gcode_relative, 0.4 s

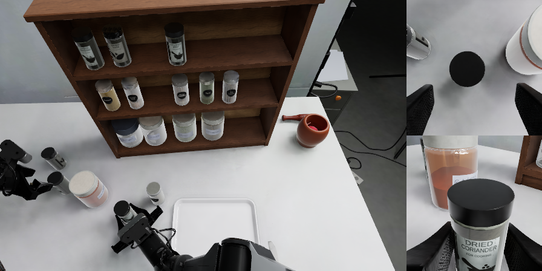R 263 230 47, 74 64 -18, 65 -76 0, 43. L 344 464 144, 39 -26 -88, -60 -80 -4, 74. Camera 9 -3 778, 58 -2 -81, -6 -100 -2

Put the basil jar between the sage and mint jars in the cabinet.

T1 G91 G1 X2.3 Y-3.5 Z48.9 A0.4 B0.2 C1.3 S0.0
T2 G91 G1 X10.8 Y7.6 Z-22.9 A-1.0 B-0.1 C-4.8 S74.4
